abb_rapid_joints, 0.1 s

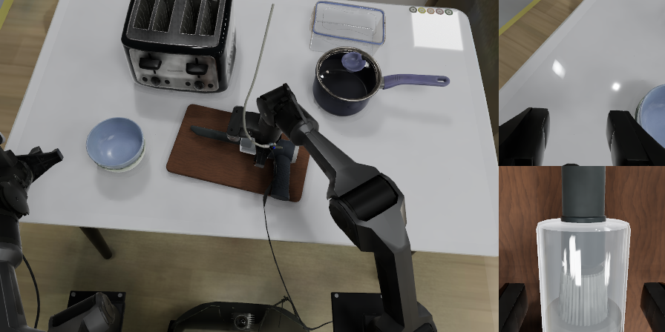R joints 33 130 -110 0 63 -43, 412 -26 46, 10 9 -99, 98 -20 8, 73. L joints 30 70 -44 -6 25 2, 280 439 202, 66 35 -66, 47 -88 0, 35. Camera -4 5 873, 40 0 -92, 4 -100 2
T_ROB_R: MoveAbsJ [32.9,129.9,-110.3,0.1,62.7,-43.1], vmax, fine, tool0;
T_ROB_R: g_MoveTo 73.2;
T_ROB_L: MoveAbsJ [30.1,69.5,-44.4,-5.8,25.4,2.2], vmax, fine, tool0;
T_ROB_L: g_MoveTo 35.5;

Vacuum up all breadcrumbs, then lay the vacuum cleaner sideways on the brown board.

T_ROB_R: MoveAbsJ [32.9,130.0,-110.0,0.1,63.0,-43.1], vmax, fine, tool0;
T_ROB_R: g_MoveTo 74.4;
T_ROB_L: g_MoveTo 35.7;
